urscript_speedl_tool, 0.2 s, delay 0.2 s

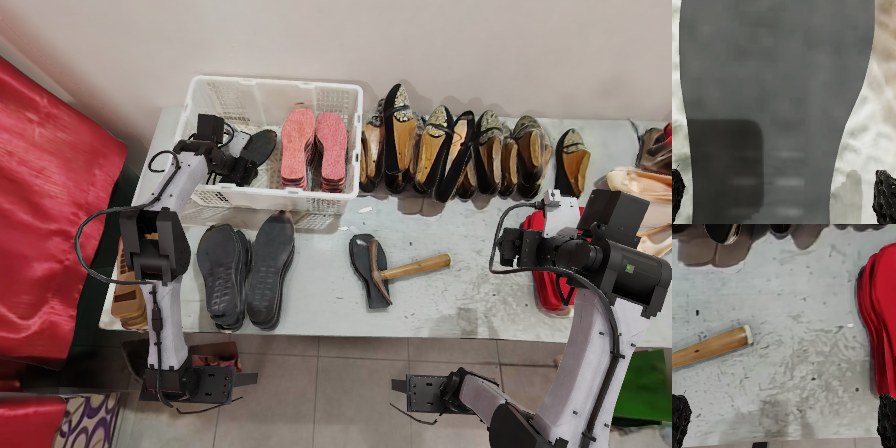R 367 627 220, 5 89 45, 100 -1 -8, 94. L -262 889 544, 20 90 39, 91 -2 -42, 92. Camera 916, 1 92 38, 100 -1 0

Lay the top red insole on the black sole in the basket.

speedl(in_tool([-0.031, 0.119, 0.071, 0.04, -0.04, -0.08]), a=5) # right
rq_move(20) # right
speedl(in_tool([0.023, 0.000, -0.049, -0.01, -0.02, 0.00]), a=5) # left
rq_move(0) # left
